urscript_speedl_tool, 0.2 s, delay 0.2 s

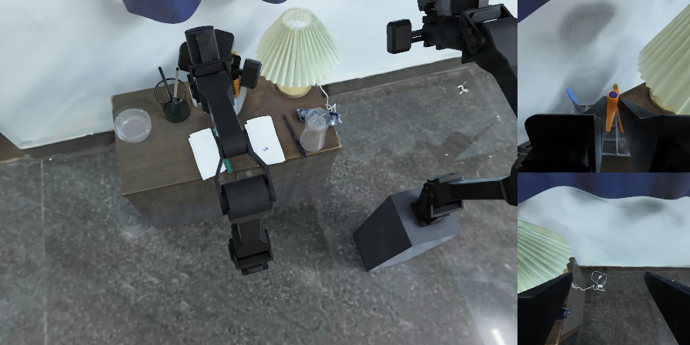R 348 616 629, -18 64 75, 97 -2 25, 86. L -76 715 626, 11 54 83, 97 13 -21, 12. Camera 900, 1 91 41, 100 -1 0

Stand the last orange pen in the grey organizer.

speedl(in_tool([0.000, 0.000, 0.000, 0.00, 0.00, 0.00]), a=5) # right
rq_move(1) # right
speedl(in_tool([-0.043, 0.007, 0.026, 0.00, 0.00, 0.00]), a=5) # left
rq_move(227) # left
